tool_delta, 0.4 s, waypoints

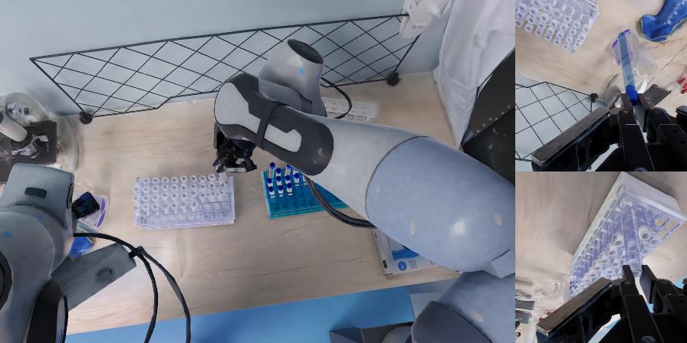R -84 798 292, -47 84 -27, 51 1 -86, 15. L -311 605 131, -25 90 34, -81 0 -59, 11. Camera 979, 0 94 33, 100 0 0

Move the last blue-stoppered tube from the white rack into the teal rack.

R507501511500500500485 L500500500500500500489
